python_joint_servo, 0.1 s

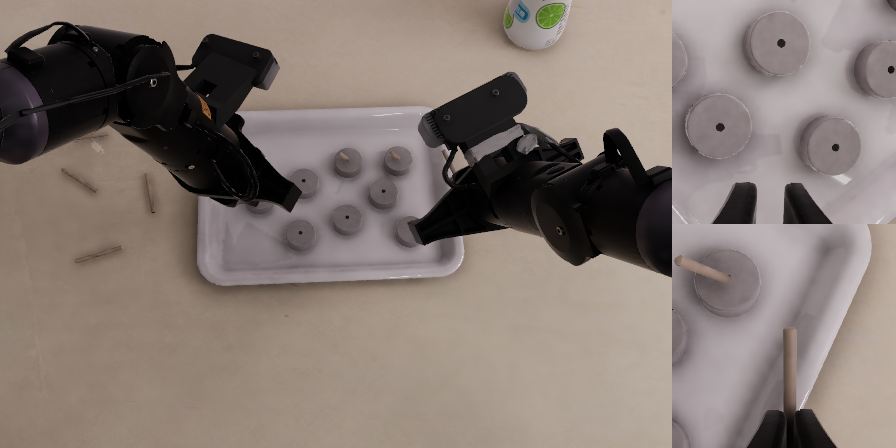R joints 28 107 -46 -3 4 -3, 352 -125 58, 50 24 -84, 52 -85 7, 2. L joints -31 106 -68 -16 41 11, 327 77 77, 13 -31 -94, -50 -84 21, 12. Camera 6 -1 696, 42 -1 -91, 4 -100 3
right.servo_j([0.493, 1.873, -0.804, -0.055, 0.061, -0.045])
right.gripper.move(0.002)
left.servo_j([-0.547, 1.857, -1.182, -0.284, 0.723, 0.194])
left.gripper.move(0.012)

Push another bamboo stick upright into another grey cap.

right.servo_j([0.602, 1.782, -0.661, -0.009, -0.177, -0.144])
right.gripper.move(0.000)
left.servo_j([-0.530, 1.880, -1.279, -0.495, 0.891, 0.364])
left.gripper.move(0.011)
